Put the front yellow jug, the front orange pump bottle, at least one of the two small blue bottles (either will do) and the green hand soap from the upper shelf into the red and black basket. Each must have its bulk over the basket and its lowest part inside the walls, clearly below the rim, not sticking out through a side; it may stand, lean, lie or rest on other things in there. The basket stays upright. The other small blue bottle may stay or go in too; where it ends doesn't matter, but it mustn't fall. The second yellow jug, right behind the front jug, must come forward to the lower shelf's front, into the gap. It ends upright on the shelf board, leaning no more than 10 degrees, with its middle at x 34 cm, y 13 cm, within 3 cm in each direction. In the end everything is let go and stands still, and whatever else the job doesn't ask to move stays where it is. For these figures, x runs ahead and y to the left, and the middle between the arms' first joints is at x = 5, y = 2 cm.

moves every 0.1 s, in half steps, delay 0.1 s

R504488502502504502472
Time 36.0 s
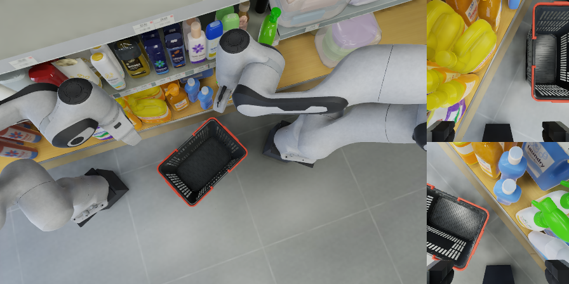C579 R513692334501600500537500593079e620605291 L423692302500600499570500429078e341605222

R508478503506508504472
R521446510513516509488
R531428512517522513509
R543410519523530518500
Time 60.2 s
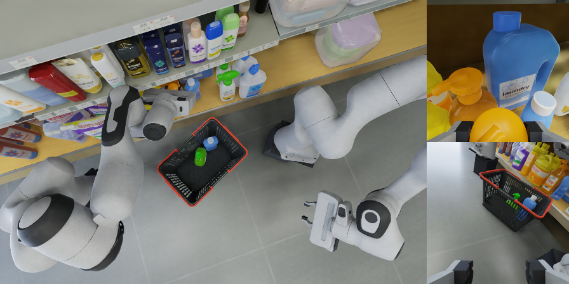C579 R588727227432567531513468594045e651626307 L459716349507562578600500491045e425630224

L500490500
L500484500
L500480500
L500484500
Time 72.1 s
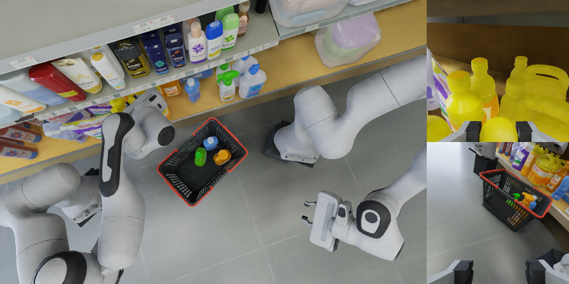C579 R588727227432567531513468594045e651626307 L417713335439549562571500571030e421649195

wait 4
L505494490
L509486481
L523470456
L531460436
L536452424
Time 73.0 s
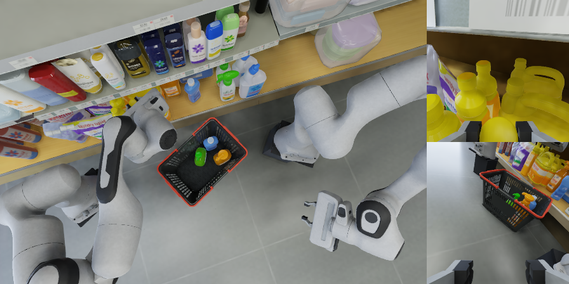C579 R588727227432567531513468594045e651626307 L421709329439549562571500571030e416648190

L536452424
L539458429498502500490
L543464431498504500490
L556476416498512498490
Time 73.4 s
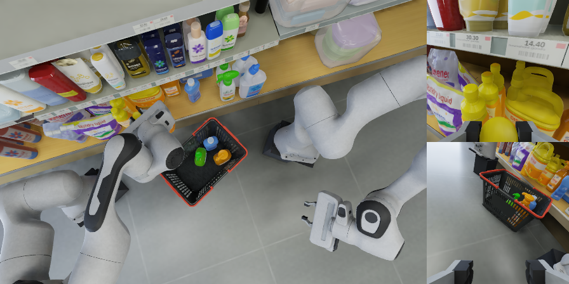C579 R588727227432567531513468594045e651626307 L429700314440550562572500570030e402648179

L567484405498520496490
L574492393496524496490
L572492395494522496490
L573492401496522496490
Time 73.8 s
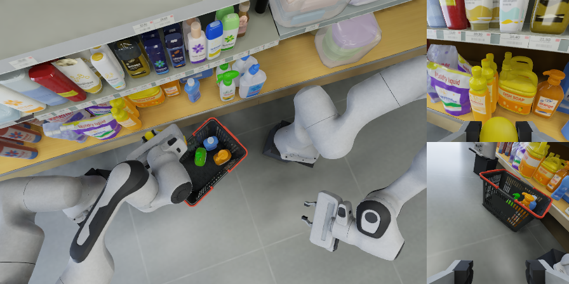C579 R588727227432567531513468594045e651626307 L443697293451553569581499558030e387648172

L577492403496522494490
L566524413496520496490
L556554424496516498490
L531594464498508500490
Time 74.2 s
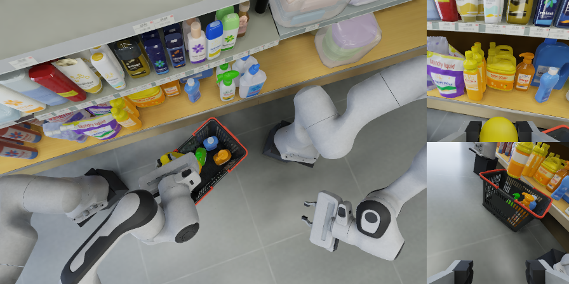C579 R588727227432567531513468594045e651626307 L458698273465557575590497544030e378648170

L513610493
L501616510
L502614506
L504612498
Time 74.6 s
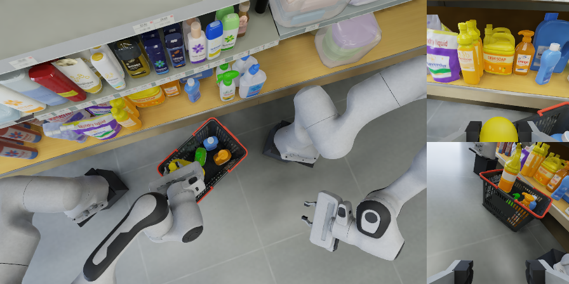C579 R588727227432567531513468594045e651626307 L460720270466557575590497543030e383653169

L502612496
L502606500
L502598504
L500570502
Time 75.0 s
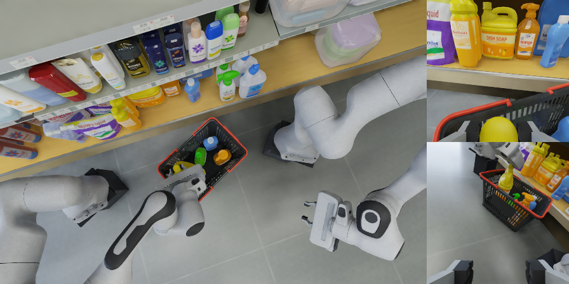C579 R588727227432567531513468594045e651626307 L461742270467557575591497542030e390660169

L498550498
L496530496
L496526498
L496518500498500500516
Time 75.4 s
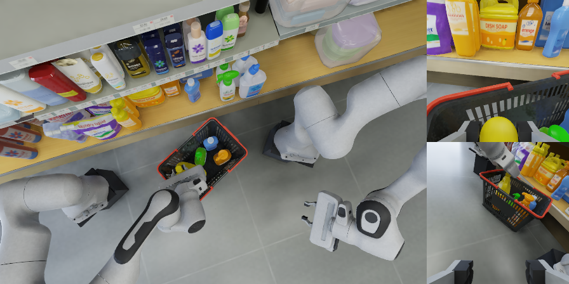C579 R588727227432567531513468594045e651626307 L461751270467557575591497542030e394665169

L496508502500500500516
L496506498498500500515
L492512493
L488516493
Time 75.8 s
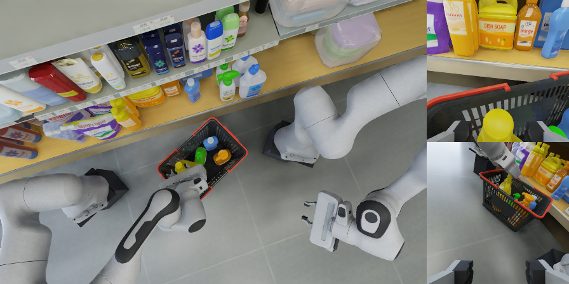C579 R588727227432567531513468594045e651626307 L462751271468556576591496542045e394666169

L488516493
L492510495
L498506498
L498504498
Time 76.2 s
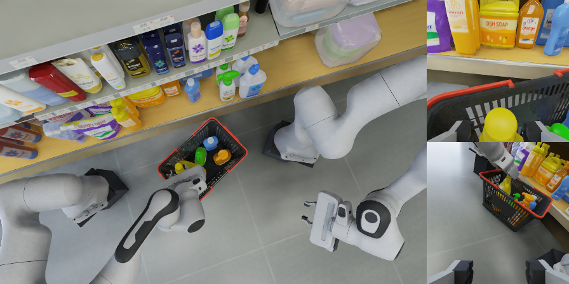C579 R588727227432567531513468594045e651626307 L461753270467557575591497542043e394666169

hold
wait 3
L500488500
L500476500
L500446500
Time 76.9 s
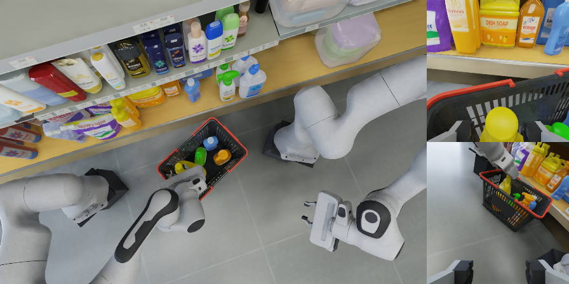C579 R588727227432567531513468594045e651626307 L461752270467558575591497542043e393665169

L498424498
L496418500
L494428504
L489440517493506520500
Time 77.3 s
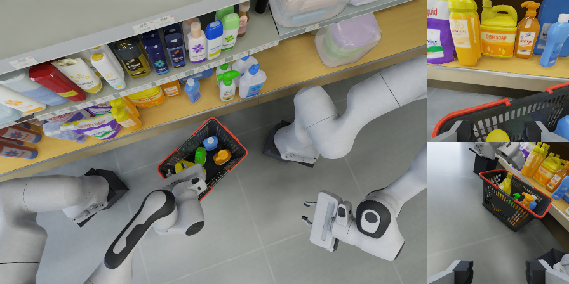C579 R588727227432567531513468594045e651626307 L461738270467558575591497542043e390659169

L484446527481514537500
L481448539470518552500
L479450547463524564500
L479456545463526570500
